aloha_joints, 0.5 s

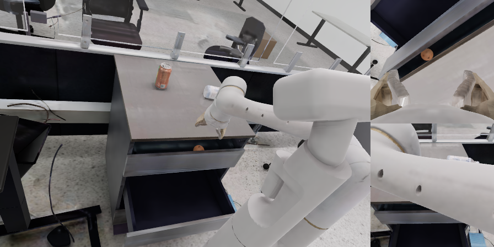R joints -13 3 75 88 -27 92 -82, 396 19 77, 33 -18 -93, 60 80 5, 93. Camera -208 510 700, 65 -41 -64, -29 -91 29
[-0.222, 0.055, 1.301, 1.536, -0.470, 1.608, -1.427, 0.53]

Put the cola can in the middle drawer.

[-0.093, 0.080, 1.214, 1.503, -0.527, 1.633, -1.441, 0.55]
